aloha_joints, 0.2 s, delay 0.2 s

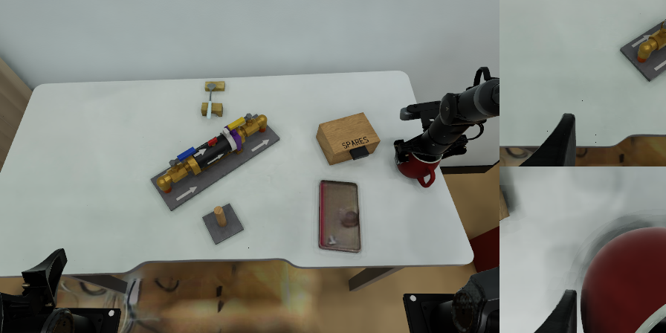R joints -15 129 -66 -12 22 -9, 374 -411 51, 12 -9 -99, 5 -99 10, 99. L joints 2 -2 -28 0 72 1, 82 306 339, 76 2 -65, 1 -100 -2, 100. Camera -10 0 728, 48 2 -87, -3 -100 -3
[0.029, -0.032, -0.480, 0.004, 1.260, 0.021, 1.00, -0.262, 2.254, -1.147, -0.217, 0.379, -0.149, 0.99]

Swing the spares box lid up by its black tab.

[0.029, -0.032, -0.480, 0.004, 1.260, 0.021, 1.00, -0.205, 2.037, -1.126, -0.148, 0.605, -0.196, 1.00]
